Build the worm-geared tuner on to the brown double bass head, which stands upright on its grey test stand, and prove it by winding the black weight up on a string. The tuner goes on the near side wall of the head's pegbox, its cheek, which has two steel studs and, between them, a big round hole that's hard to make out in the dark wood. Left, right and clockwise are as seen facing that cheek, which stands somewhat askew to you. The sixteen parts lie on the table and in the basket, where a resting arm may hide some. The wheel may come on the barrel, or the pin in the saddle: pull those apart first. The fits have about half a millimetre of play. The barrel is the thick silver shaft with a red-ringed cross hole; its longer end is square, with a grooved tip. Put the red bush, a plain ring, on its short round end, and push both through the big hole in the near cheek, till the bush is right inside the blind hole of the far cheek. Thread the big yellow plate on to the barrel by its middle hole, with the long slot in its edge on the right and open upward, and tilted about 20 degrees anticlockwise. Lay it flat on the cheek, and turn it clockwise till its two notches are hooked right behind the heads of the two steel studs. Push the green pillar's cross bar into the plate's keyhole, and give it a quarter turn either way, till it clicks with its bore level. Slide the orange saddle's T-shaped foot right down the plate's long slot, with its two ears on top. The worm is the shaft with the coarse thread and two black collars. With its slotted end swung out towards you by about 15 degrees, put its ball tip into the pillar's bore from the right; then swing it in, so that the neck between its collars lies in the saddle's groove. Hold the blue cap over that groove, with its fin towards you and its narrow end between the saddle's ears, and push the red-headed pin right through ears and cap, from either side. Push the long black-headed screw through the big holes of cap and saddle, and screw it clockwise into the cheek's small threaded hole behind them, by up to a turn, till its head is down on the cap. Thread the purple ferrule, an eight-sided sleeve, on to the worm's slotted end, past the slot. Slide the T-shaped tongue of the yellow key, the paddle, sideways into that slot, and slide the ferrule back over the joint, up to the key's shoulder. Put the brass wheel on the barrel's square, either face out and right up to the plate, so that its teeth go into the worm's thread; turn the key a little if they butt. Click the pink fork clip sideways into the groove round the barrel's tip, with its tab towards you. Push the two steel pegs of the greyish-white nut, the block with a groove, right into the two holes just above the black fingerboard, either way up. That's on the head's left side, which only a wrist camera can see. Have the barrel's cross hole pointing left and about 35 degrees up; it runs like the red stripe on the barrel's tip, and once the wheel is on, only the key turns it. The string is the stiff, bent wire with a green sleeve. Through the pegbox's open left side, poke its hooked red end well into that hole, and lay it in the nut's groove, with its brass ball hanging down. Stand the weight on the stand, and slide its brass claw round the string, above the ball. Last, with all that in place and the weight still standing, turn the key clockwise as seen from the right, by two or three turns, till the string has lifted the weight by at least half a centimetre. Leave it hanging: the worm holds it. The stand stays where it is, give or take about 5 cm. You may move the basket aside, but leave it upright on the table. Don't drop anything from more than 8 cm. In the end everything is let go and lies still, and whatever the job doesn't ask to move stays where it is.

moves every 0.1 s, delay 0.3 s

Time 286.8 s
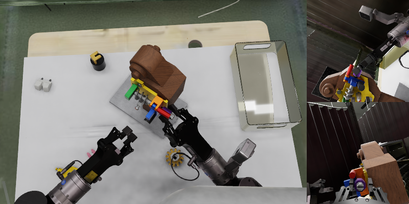C571 R508682308437456564558528577029e584667210 L486687296573498569530590470024e419646185

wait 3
R507505492 L491506497494502504540
R514511486 L482513495488504509540
R510518477495499494500 L477514494486504511531
R503521473492499488500 L477513494486504511513
R496517473491499486500e512485464 L478514493487505512500
R491514477490499485500e508484466 L478514494487505512500
R490511479489499485500 L477514494486504511500
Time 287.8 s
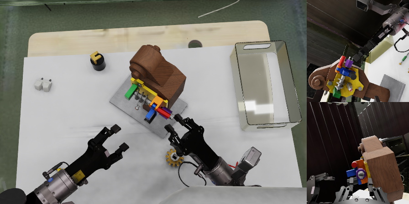C571 R510689299431468565559527576029e589663203 L476694294575525561515584448065e409638188

R490511479490498485500 L477513494486504511500
R494505487495499492500 L478514493486505511500
R499500496 L478513494487505511500
R500500499 L477514495487505511500
L477514495486505511500
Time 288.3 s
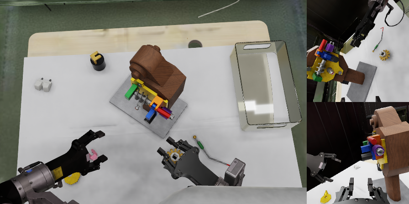C571 R506695291425493566563523574029e593658192 L466701291572551547497570429066e399628194

R500499500 L475514496486504512500
R500499500 L476514495487504512500
L476514495487504511500
L476513496487504511500
L476513498487504511500
